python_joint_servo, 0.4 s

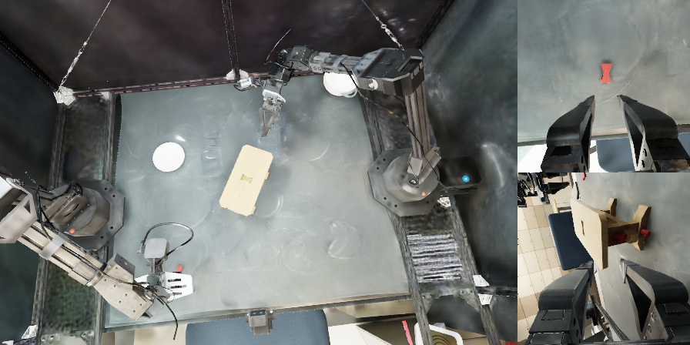R joints -47 34 1 59 93 -39, 159 -65 116, -83 42 -38, 34 -16 -93, 29. L joints -45 9 25 9 66 -137, -208 217 68, 19 0 -98, -2 -100 0, 26. Camera -222 -22 923, 31 -2 -95, -10 -99 -2
right.servo_j([-0.828, 0.589, 0.012, 1.035, 1.628, -0.687])
right.gripper.move(0.029)
left.servo_j([-0.778, 0.149, 0.436, 0.155, 1.152, -2.388])
left.gripper.move(0.026)

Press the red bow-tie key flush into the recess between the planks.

right.gripper.move(0.028)
left.servo_j([-0.758, 0.144, 0.448, 0.167, 1.155, -2.389])
